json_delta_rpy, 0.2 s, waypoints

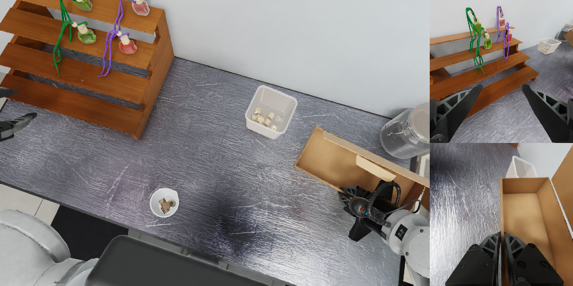R 313 -262 103, 43 42 -80, 90 -18 39, 5. L 260 508 184, 73 -39 -56, -49 -87 -3, 82. Camera 117 -11 821, 29 9 -95, 31 -95 0

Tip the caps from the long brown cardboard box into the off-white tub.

{"right": {"position": {"x": -6.4, "y": -8.5, "z": -6.2}, "rotation": {"roll": 2.0, "pitch": 5.5, "yaw": 0.1}, "grip": 0.00}}
